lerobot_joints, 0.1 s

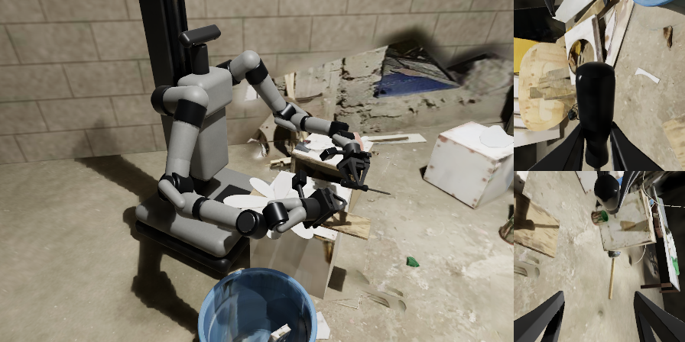R joints -12 36 7 -96 -9 -41 -60, 603 -192 510, 50 79 -35, 52 5 85, 56. L joints -25 19 -23 -96 -34 -20 -48, 626 -53 506, 42 -80 -42, -48 20 -85, 20. Torso joints 117. Base. Camera 723 -850 1064, -40 72 -56, 87 48 0
{"right_j1.pos": -11.6, "right_j2.pos": 36.4, "right_j3.pos": 7.3, "right_j4.pos": -95.6, "right_j5.pos": -9.3, "right_j6.pos": -40.9, "right_j7.pos": -60.4, "right_grip.pos": 62, "left_j1.pos": -25.3, "left_j2.pos": 18.9, "left_j3.pos": -22.7, "left_j4.pos": -96.4, "left_j5.pos": -34.2, "left_j6.pos": -20.0, "left_j7.pos": -47.8, "left_grip.pos": 23, "t1.pos": 117.1, "forward.pos": 0.0, "left.pos": 0.0, "turn_left.pos": 0.0}

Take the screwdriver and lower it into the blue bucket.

{"right_j1.pos": -11.8, "right_j2.pos": 35.9, "right_j3.pos": 6.9, "right_j4.pos": -96.2, "right_j5.pos": -7.6, "right_j6.pos": -40.9, "right_j7.pos": -60.8, "right_grip.pos": 61, "left_j1.pos": -24.7, "left_j2.pos": 17.4, "left_j3.pos": -22.6, "left_j4.pos": -96.1, "left_j5.pos": -34.6, "left_j6.pos": -18.6, "left_j7.pos": -46.8, "left_grip.pos": 0, "t1.pos": 117.1, "forward.pos": 0.0, "left.pos": 0.0, "turn_left.pos": 0.0}
